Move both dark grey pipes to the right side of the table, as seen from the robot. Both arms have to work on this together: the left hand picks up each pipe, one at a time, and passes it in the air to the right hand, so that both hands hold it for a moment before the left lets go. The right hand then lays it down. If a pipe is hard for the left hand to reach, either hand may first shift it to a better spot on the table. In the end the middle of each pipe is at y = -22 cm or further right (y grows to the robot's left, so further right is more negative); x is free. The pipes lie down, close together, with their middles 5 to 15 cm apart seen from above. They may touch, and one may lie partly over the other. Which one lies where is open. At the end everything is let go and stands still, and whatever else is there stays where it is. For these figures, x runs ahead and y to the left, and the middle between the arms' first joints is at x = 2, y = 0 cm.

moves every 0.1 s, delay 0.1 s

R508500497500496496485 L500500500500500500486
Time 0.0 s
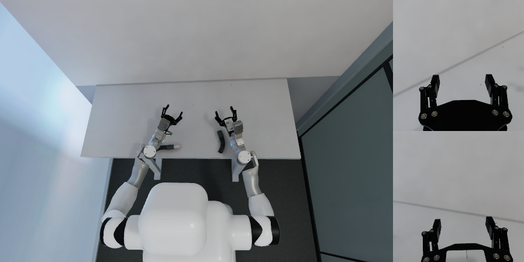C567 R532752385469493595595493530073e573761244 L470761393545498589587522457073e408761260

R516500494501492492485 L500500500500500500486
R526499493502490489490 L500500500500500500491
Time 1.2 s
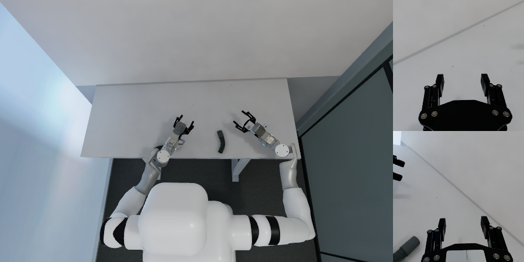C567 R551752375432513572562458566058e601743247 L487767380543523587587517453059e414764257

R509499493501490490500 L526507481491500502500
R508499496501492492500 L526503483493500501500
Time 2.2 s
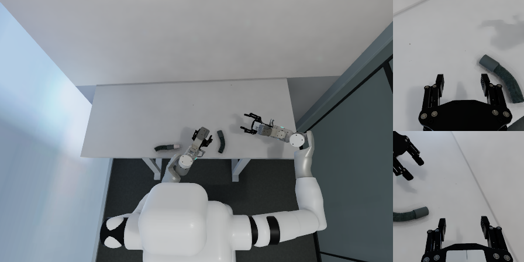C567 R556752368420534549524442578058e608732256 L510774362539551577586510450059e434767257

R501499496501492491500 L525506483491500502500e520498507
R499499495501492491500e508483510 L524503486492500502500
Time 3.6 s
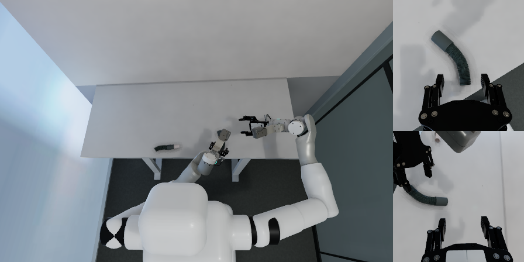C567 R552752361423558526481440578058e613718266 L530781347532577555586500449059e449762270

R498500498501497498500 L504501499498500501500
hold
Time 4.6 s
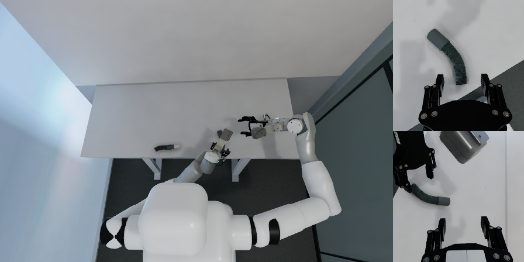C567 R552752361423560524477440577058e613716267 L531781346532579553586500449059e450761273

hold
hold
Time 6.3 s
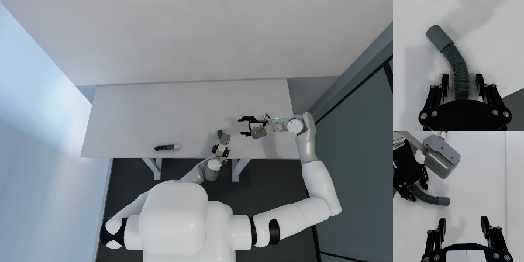C567 R552752361423560524477440577058e613715267 L533794350528571564592500461043e443761276

L500501502501500500468
L500501500500500500480
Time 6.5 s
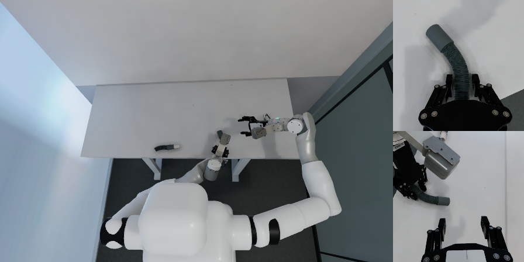C567 R552752361423560524477440577058e613715267 L533795350528571565592500461031e443761277

L500501499500500500487
L500501499500500500487
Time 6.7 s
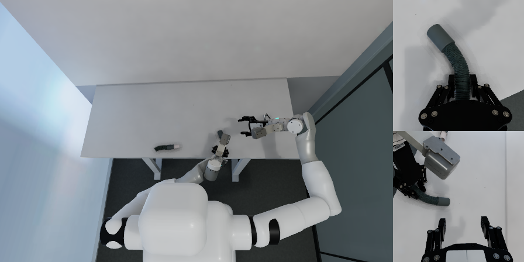C567 R552752361423560524477440577058e613715267 L533795351528571565592500461024e442761277

L500501499500500500487
R498500500 L498489501501503501490
R495500500 L496478502501505502490
R493501500500500499500 L495476505504509503490
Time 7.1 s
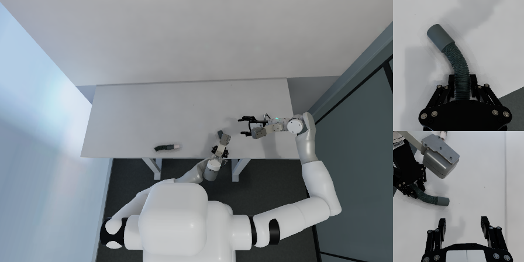C567 R551752361423560524477440577058e613715267 L532793350528571564591501458024e441761278

R491501500 L495481505506514505490
R490501499500499499500e502492502 L492486505506516506490
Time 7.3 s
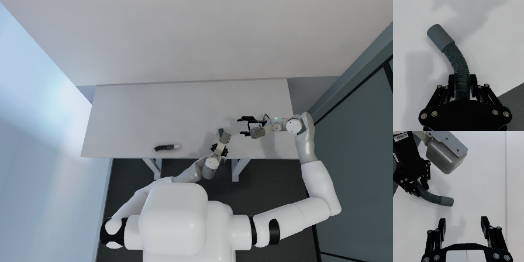C567 R550753361424560524477440577058e613715268 L532789351532570564587505451024e439759281

R490501499501499498500e502491502 L491485506506516506490
R492502499 L489485507506516507490e465475532
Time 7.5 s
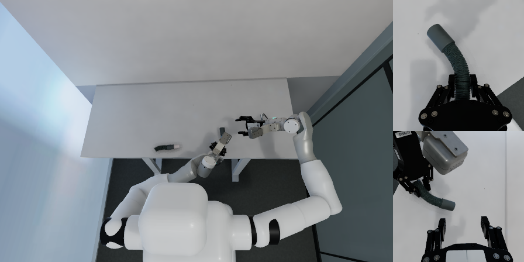C567 R548753361424561524477440577058e614714268 L530786351537569562581510442024e433757285

R491501499 L489485508507516506490e464470534
R491502499 L487484510508516506490
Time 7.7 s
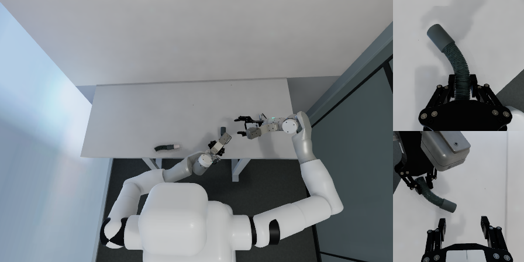C567 R547753361425561524476440576058e614714268 L529784352541569560572515433024e427752291

R490501499500500499500 L487486509507516507490
R490501499e500495503 L487486508506517507490
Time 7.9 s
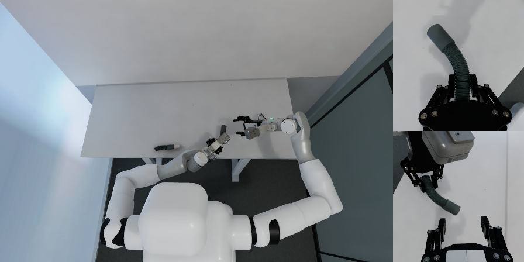C567 R546753361425562525476440577058e614714269 L527781353546568558563521425024e420746297

R490501499501499499500e500495503 L486486509506516507490e471458524
R493502499 L485486510507516507490
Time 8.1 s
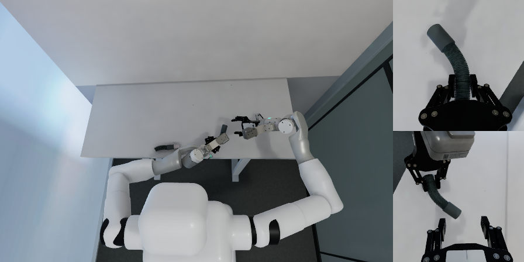C567 R544753361426562525475440576058e614713269 L525779354550568554552526419024e415739301

R492501500500500498500 L486486510507516507490
R490501500 L485487509507516506490
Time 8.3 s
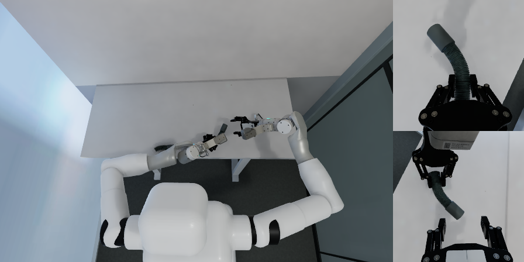C567 R543754361426563525475440576058e614713269 L522777356553568551541532415024e410730305

R489501499 L486487509507516506490
R490502499501499499500 L485488509506516507490
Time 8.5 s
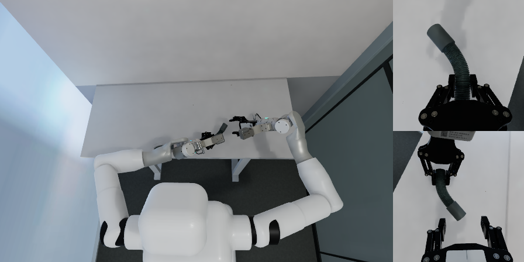C567 R541754361427564525474441576058e613713270 L520775357556568547529537412024e406723307

R490501499 L486488509506516507490
R490501499 L485488510507515506490
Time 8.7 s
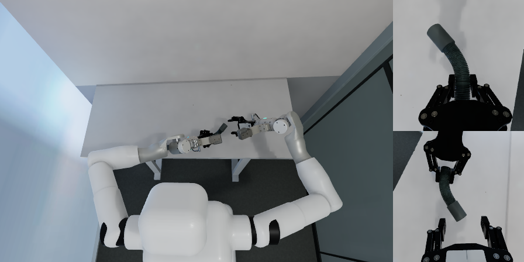C567 R540754361427564525474440576058e613713270 L517773358559569543516542411024e402716309

R490501499500499499500 L486489509507515506490
R490501499e499496504 L486489508506516507490
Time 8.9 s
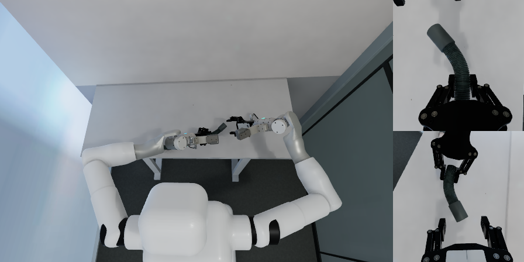C567 R538754362428564525473440576058e613713271 L515771359561569539504547412024e400709309

R490501499500500499500e500496504 L488489508506515506490
R495501499 L492492507504508504490
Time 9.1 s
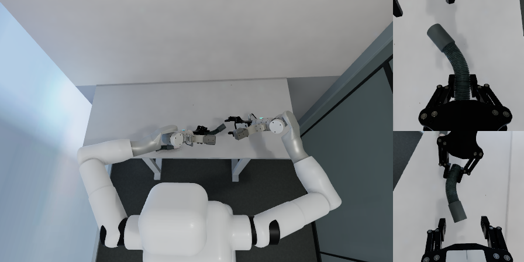C567 R536755362428565525473441576058e613713272 L512769360562570534491550414024e399704309

R496500499 L493495505503508504490
R495501500501499499500 L494494503503510504490
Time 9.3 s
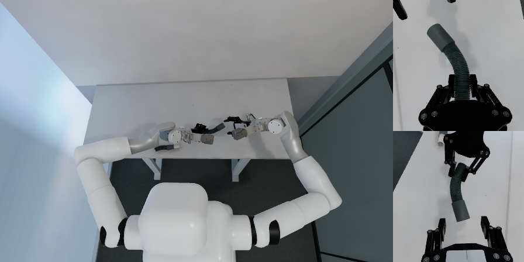C567 R535755362428565525473441576058e613713272 L511768362562571532484552416024e398701309

R494501500 L494493505504509503490
R494500499 L496495504503506502490
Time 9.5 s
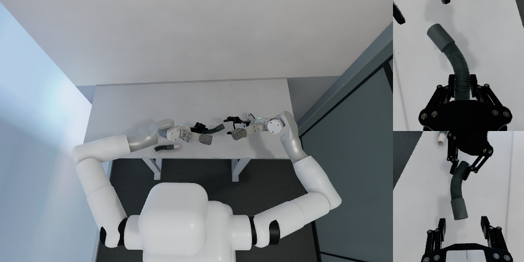C567 R535755362429565525472441575058e613713272 L510767362563572529477553419024e398699310

R495500499 L496496503502506503490
R494501499 L496495502502508503490
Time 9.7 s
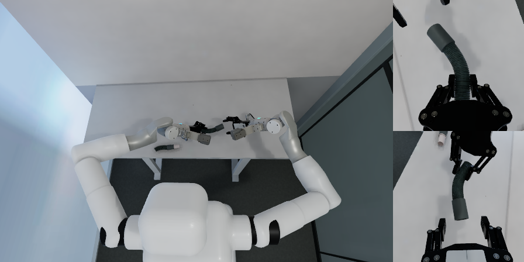C567 R534755362429565525472440575058e612713273 L509766363563573528472554421024e398698309

R495501499 L497495503503507502490
R495500499500500499500 L497496503503506502490
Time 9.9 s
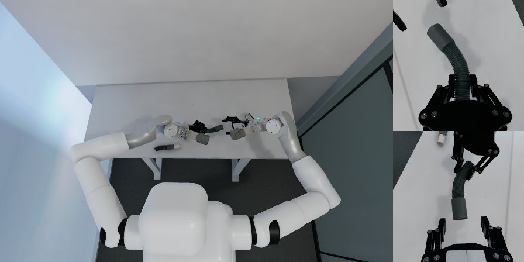C567 R533755362429565525472440575058e612713273 L508765363563573525467555423024e398696310

R495500500 L498496501502506503490
R496500499 L499497501501503502490
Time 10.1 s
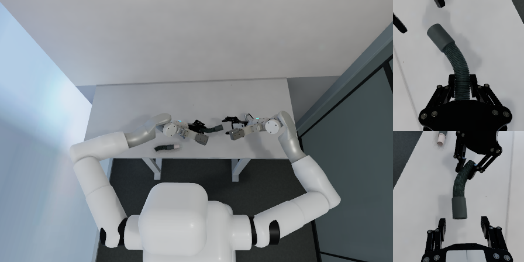C567 R533755362429566526472441575058e612713273 L507765363563574524463556426024e398695310

R498501499 L501498501
R498501499
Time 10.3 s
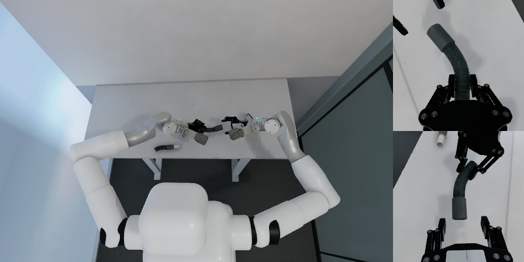C567 R532755362429566526472441575058e612713273 L507764364563574524461556426024e398695310

R498500499
R498500499
hold
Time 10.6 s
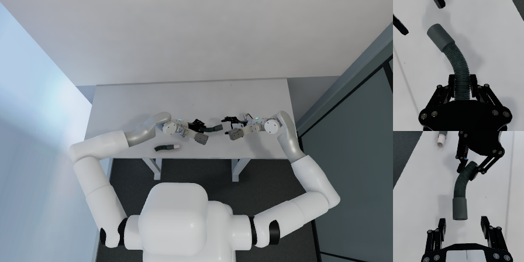C567 R532755362429566526472441575058e612713273 L507764364562574524461556426024e398695310

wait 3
R496504499500501499500
R491508498500502498500
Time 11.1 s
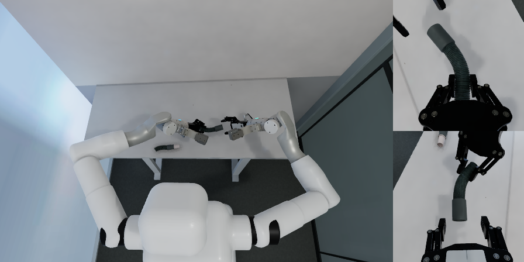C567 R532755362430566526472441575058e612713273 L507764364562574523461556427024e398694310

R488509498
R488509499500501499500
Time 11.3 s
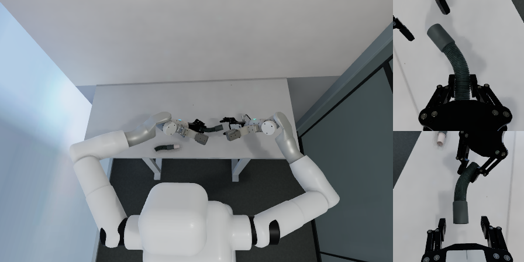C567 R530757362431567527472441576058e612714274 L507764364562574523461556427024e398694310

R493506500
R494505499
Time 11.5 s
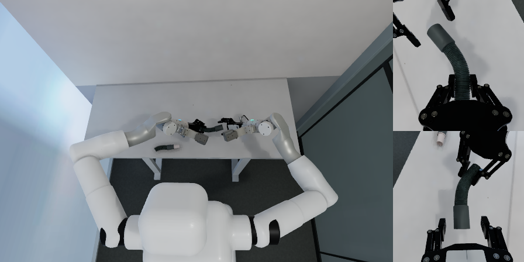C567 R528759362432568527472441576058e611715274 L507764364562574523461556427024e398694310

R494506501
R495505501
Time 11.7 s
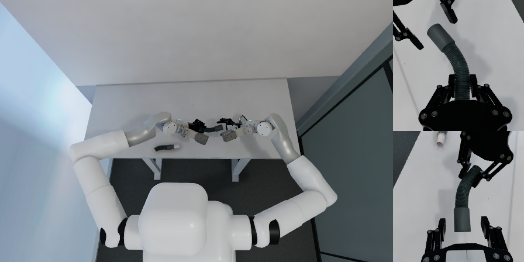C567 R527760362432568527472441576058e611715275 L507764364562574523461556427024e398694310

R496505501500500500491
R497505502500500500491
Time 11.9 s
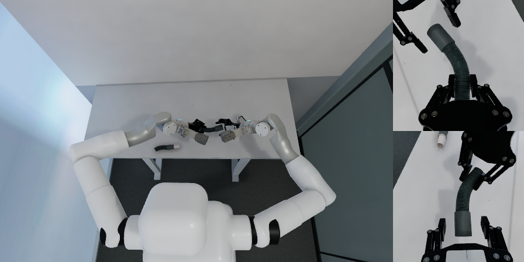C567 R525760362432568527472441576056e610716275 L507764364562574523461556427024e398694310

R497505501500500500494
R497504502500501500491
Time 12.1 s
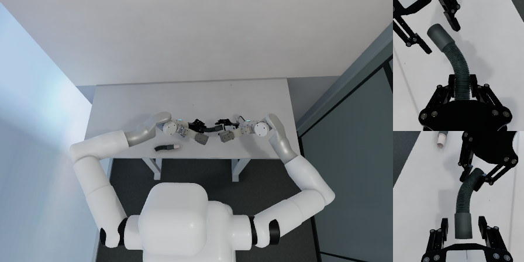C567 R525761362432568527472441576049e610716276 L507764364562574523461556427024e398694310

R496505502500501500492
R497504501500500500464
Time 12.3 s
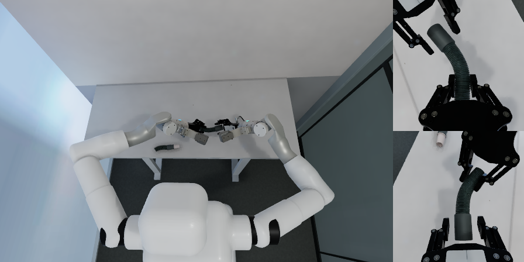C567 R524762363432568528472441576044e609717276 L507764364562574523461556427024e398694310

R499502500500500500467
R501501501500500500479
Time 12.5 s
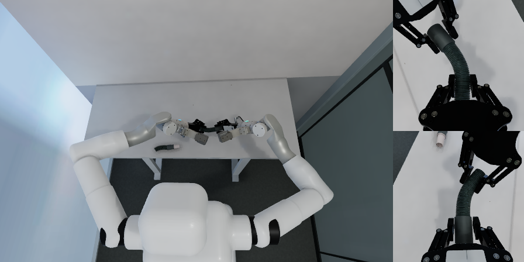C567 R523763363432568528472441576029e609717276 L507764364562574523461556427024e398694310

R501501501500500500482
R501501501500500500483
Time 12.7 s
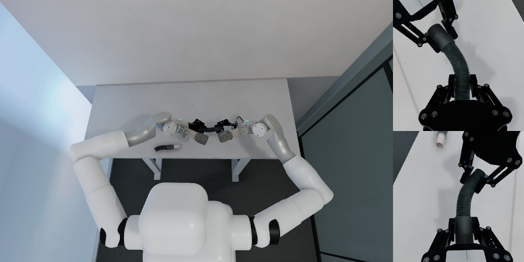C567 R523763363432568528472441576028e609717276 L507764364562574524461556427024e398694310

R501500501500500500483
hold
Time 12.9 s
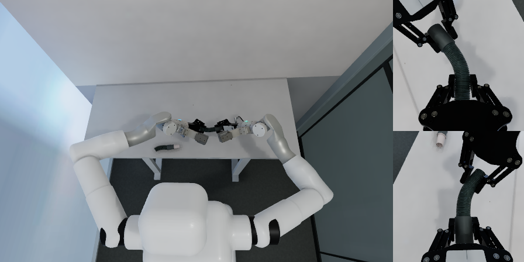C567 R523763363432568528472441576028e609717276 L507764364562574524461556427024e398694310

hold
L500500499500500500521
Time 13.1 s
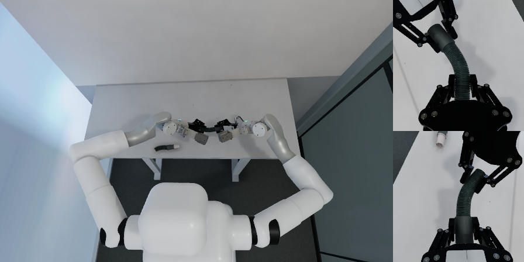C567 R523763363432568528472441576028e609717276 L507764364562574524461556427024e398694310

L500500499500500500521
L500500500500500500516
